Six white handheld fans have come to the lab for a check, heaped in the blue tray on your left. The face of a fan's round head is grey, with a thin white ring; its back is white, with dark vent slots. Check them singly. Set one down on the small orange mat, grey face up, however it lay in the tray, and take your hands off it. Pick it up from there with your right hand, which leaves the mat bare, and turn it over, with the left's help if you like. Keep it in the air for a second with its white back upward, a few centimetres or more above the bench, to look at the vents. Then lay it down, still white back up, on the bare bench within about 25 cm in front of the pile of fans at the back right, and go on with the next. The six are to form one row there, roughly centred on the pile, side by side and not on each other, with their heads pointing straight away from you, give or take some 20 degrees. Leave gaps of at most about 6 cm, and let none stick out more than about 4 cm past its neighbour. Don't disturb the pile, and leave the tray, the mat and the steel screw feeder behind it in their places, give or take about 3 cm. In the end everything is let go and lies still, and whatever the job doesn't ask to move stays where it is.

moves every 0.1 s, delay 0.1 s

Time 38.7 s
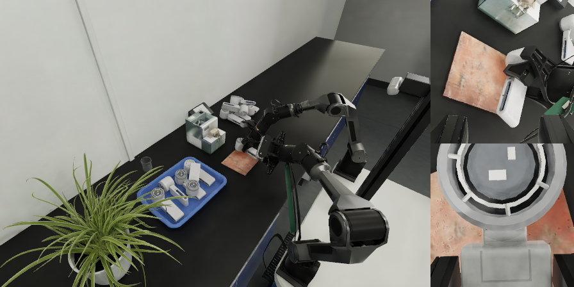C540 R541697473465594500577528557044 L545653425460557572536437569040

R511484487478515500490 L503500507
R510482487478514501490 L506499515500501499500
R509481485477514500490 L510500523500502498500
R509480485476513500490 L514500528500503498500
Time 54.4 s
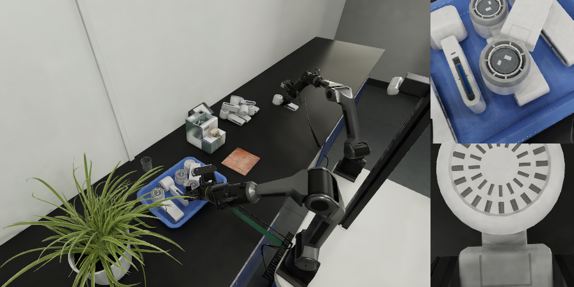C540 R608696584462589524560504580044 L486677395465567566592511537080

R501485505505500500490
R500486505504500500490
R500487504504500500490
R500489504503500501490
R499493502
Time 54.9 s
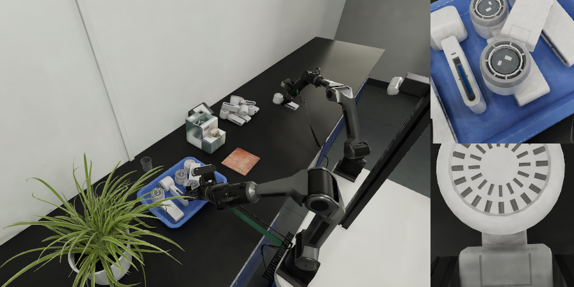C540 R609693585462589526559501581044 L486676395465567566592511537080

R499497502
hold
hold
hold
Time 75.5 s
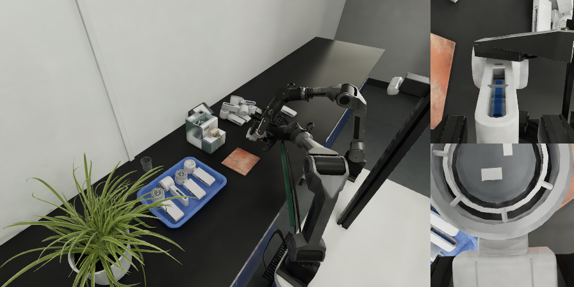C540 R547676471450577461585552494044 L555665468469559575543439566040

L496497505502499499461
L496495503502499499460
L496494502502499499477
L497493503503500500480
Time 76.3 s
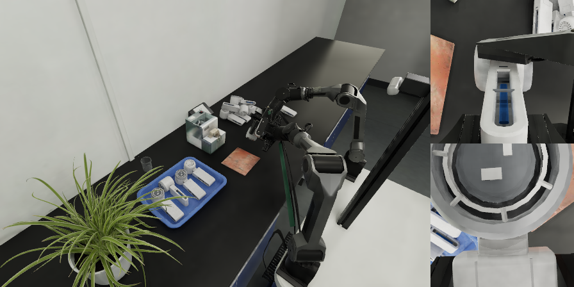C540 R547676471449577462585553493050 L554666469469558575543438566020

R500500499500500500533 L499500498
R500501499500500499513 L502501498494510514490
L502500498489520527490
L502500498483531543490
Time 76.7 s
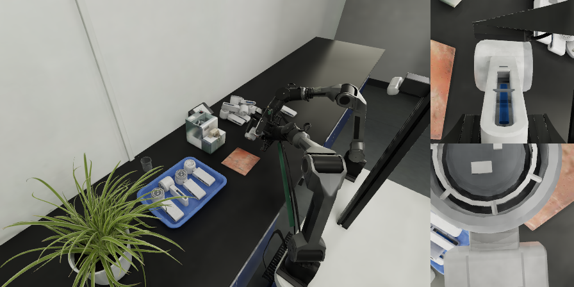C540 R547676471449577462585553493083 L553666469469558575554446564020

L502500498480537551490
L503500499479540555490
L503500499478541557490
L503500499478542558490
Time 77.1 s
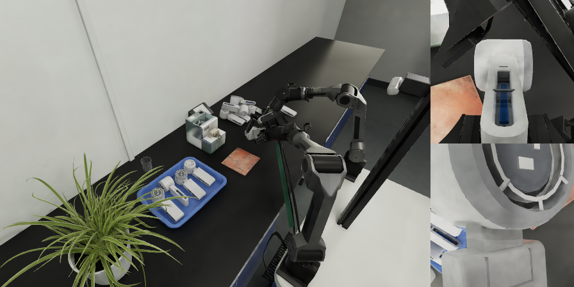C540 R547676471449577462585552493083 L553667469469558576593502536020

L504500499477542558490
L505500499477542558490
L505501499477542557490
L504501498478541557490
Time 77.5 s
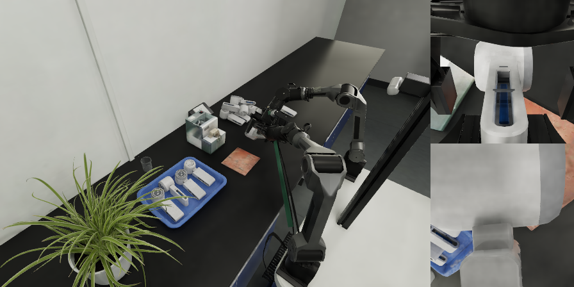C540 R547676471449577462585552493083 L551667468470558576576562482020

L504501498478541557490
L505501498477541556490
L506501498477542556490
L506501498479539552490
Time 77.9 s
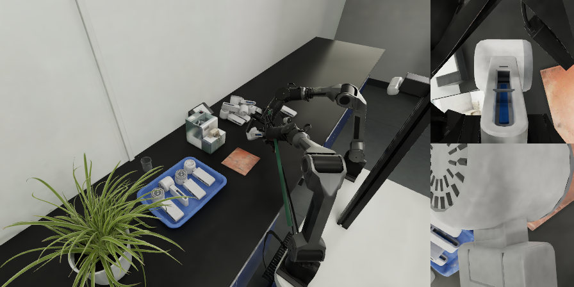C540 R547676471449577462585552493083 L550666468470559575508580441020

L506502498481535548490
L507502498487523530490
L507501498493512515490
L506500498498504504490
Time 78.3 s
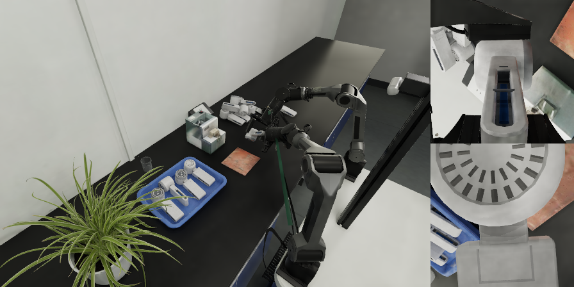C540 R547676471449577462585552493083 L550666468470560574458562433020

L506500498
L506501498
L506501498
L505500498
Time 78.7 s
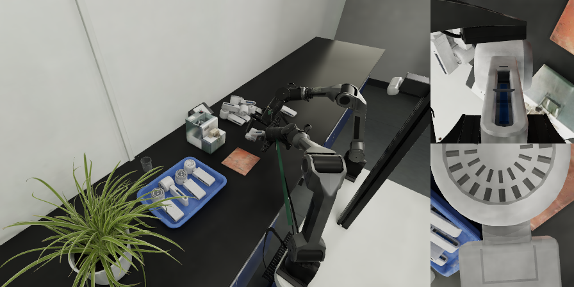C540 R547676471449577462585552493083 L550666468470560574457561433020

L503499499
L501498499
hold
hold
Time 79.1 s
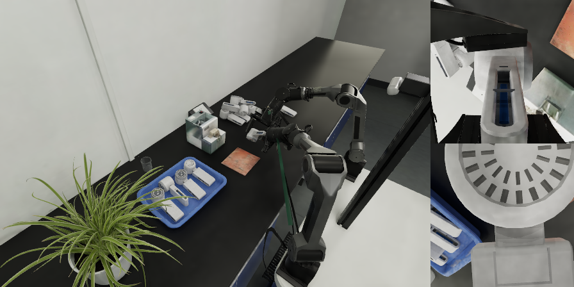C540 R547676471449577462585552493083 L551666468470560575457562434020

hold
hold
hold
R504502504
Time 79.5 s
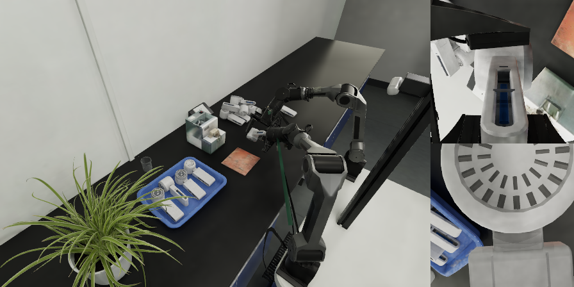C540 R547676471449577462585552493083 L551666468471560575458562434020

R507505507
R507505507500499500460
R506504505500500500460
R503502502499500500460
R503502500499500500460
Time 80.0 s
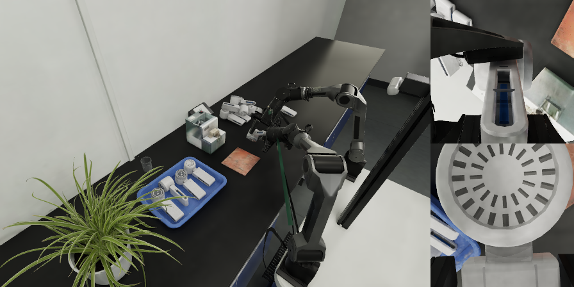C540 R548677473450578462585552494044 L551666468470560574458562434020

R502501500499500500460
R502501500499500500460
R502501500499500500460
L500501500500501500516
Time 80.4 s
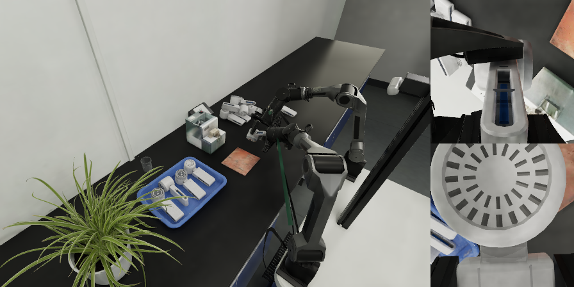C540 R549677472450578462585552494044 L551666468470560574458562433021

L500500501500501500516
L501500501500501501512
R499498500 L501502501
R499497500 L501502501
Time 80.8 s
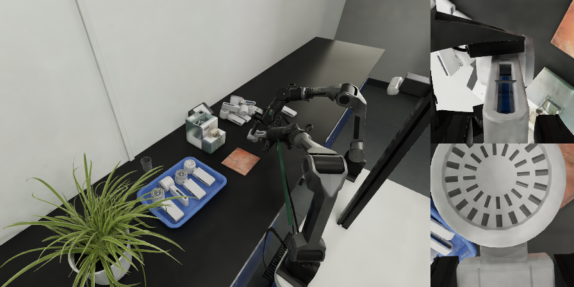C540 R549678473450578461585552494044 L552666468471560575458562434035

R499497500
R499498500 L503495493
R498497500 L506489486
R499499509503500502490 L506484477500498499500
R500501518506499503490 L503485471499496497500
R501502528510497504490 L490494474498490492500
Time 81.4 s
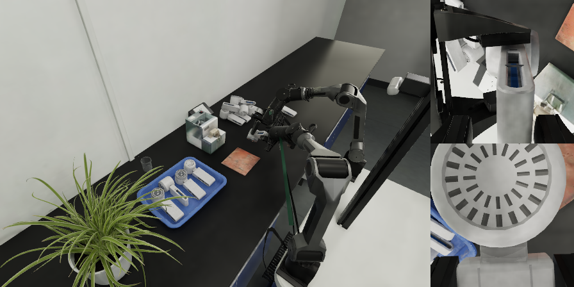C540 R550678475450578462585553496044 L554659462471558576460565435035

R502504534512496504490 L478503480498485488500
R502506539514496504490 L471512485498482485527
R503507542515496504490 L466515486499480484527
R504506543515495504490 L466514487500479484514
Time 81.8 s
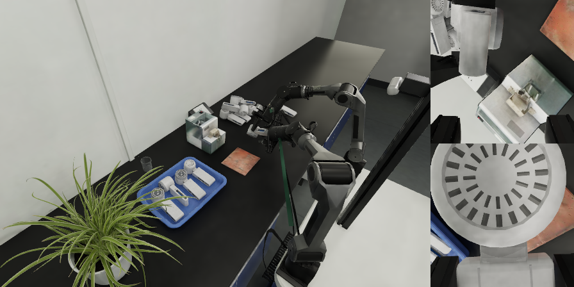C540 R551680485448580468583556505044 L547659458467562572478569431060

R505506543516495504490 L467514487501479483500
R506505543516495503490 L467515488502479483500
R507505543516495503490 L467516488502479483500
R508505544516495502490 L468517488502479483500
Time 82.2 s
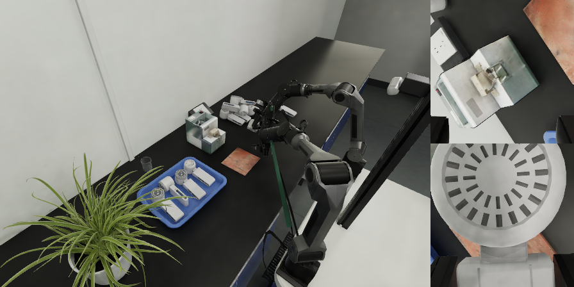C540 R553682497447582476580557517044 L537661454463564567505573432061

R509505544517495502490 L469518488501479483500
R510504544517495502490 L470518488502479483500
R510504543517495501490 L470517488502479483500
R511503543517495501490 L470516489503479484500
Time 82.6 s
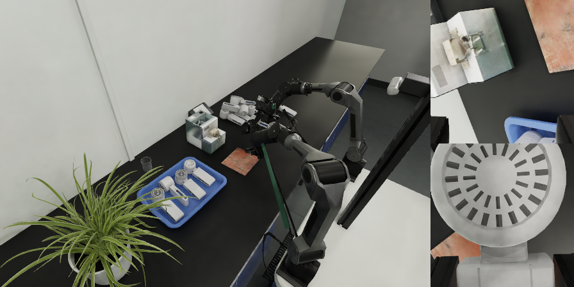C540 R557684510447583484578555530044 L528665450460569561532573439061

R513503543517495500490 L471515489504479484500
R514503544517495500490 L472515488504479484500
R515502544517495500490 L472515487504479484500
R516501543517495499490 L473515487505479484500
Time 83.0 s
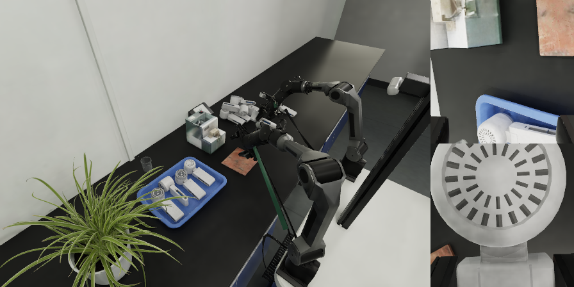C540 R562687522448585492576550541044 L519667445457572555555569453061

R517501543517495499490 L473515487505479484500
R518501542517494498490 L474515486505479484500
R519500542517494498490 L475515486505479484500
R520500542517495497490 L475514486506479484500
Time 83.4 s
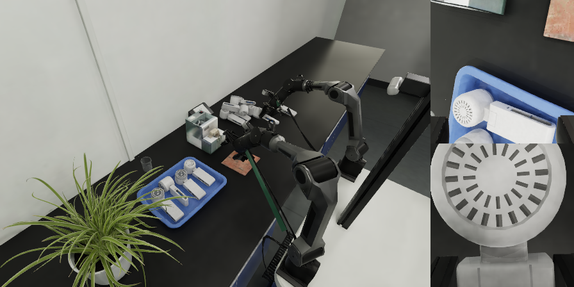C540 R568689534450586499573543553044 L511670441457575550574562472061

R521499542517495497490 L476514486506479484500
R521499542517495497490 L477514485507479485500
R522498541517494496490 L477514485507479485500
R523498541517494496490 L478513485507479485500
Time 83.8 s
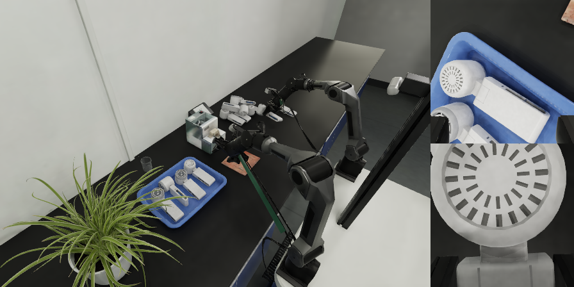C540 R575691545452588507571534562044 L503673436456577546586551495061

R525497540517494495490 L478514484507479485500
R526497540517495495490 L479513484507479485500
R526497539517495495490 L479512484508479485500
R527496539517495494490 L480512484508479485500
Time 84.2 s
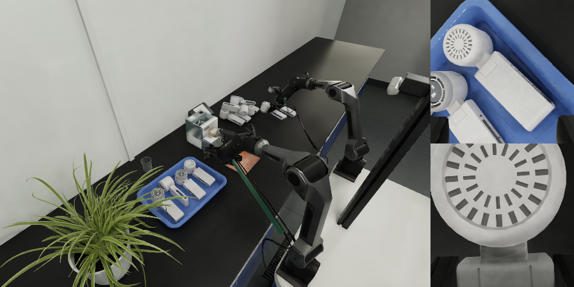C540 R584693555456589514568523570044 L497675430457580543590539519061

R528496539516494494490 L480512484508479485500
R526495535515495494490 L481512484508479485500
R523494532514495495490 L481512484509479485500
R520493529514496495490 L482512484509479486500
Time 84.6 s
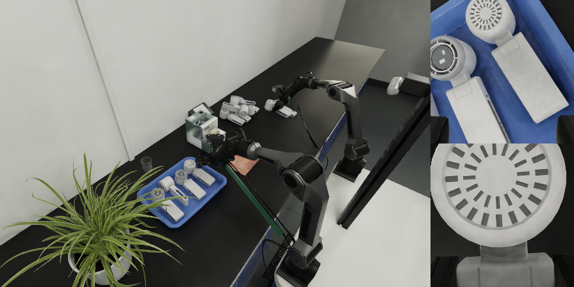C540 R592695563459589519564513576044 L490677425458582540587524542061

R518492526513497495490 L483511485509480487500
R513491522511498496490 L489509490506485489500
R508490517509499498490 L491508492506487490500
R504489513508499499490 L492508493505489491500
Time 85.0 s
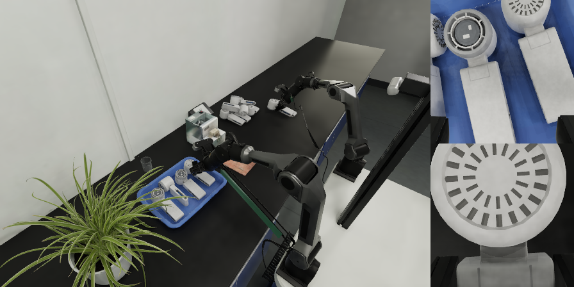C540 R597695568461590522562507578044 L485679421459583538580512559061

R502489511508500499490 L493508493505489492500
R501489511507500499490 L494507493505490492500
R501489511507501500490 L496506496503493494500
R501490509506501500490 L497506496503494494500
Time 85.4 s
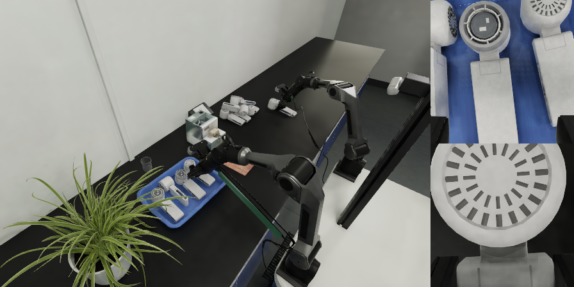C540 R597695569462589524561505579044 L483680418459583538574506567061

R501492506504500500490 L496507496503493494500
R500493503 L495507495504492493500
R500494502 L496507496504493494500
R500495501 L498506498503495495500
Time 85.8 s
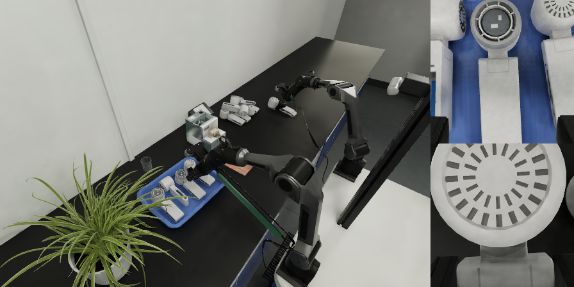C540 R597694571462588527561502579044 L481680417460583537570502572061

R500497500 L500505499502497496500
L501506500501498496500
L501506501501498496500
L501505501501498497500
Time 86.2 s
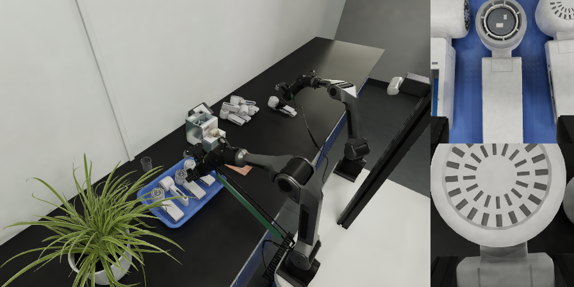C540 R597693571462588527561502579044 L481680417460584537569501573061

L501505501501498497500
L501504500501499497500
L501503500
hold
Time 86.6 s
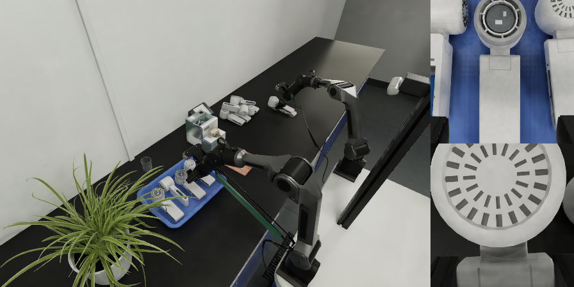C540 R597693571462588527561502579044 L481681417462584538567498574061

hold
hold
hold
L495507503500500501500
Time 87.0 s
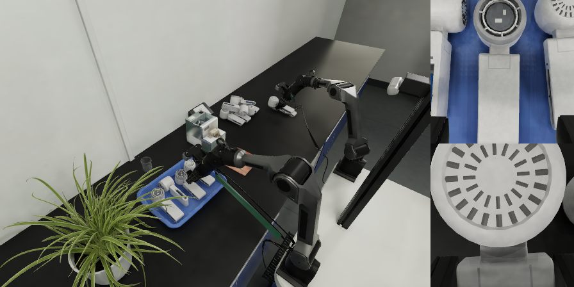C540 R597693571462588527561502579044 L481682417462584538567498574061

L491515507
L486523511500500503500
L482526514501500505500
L482525515501500505500
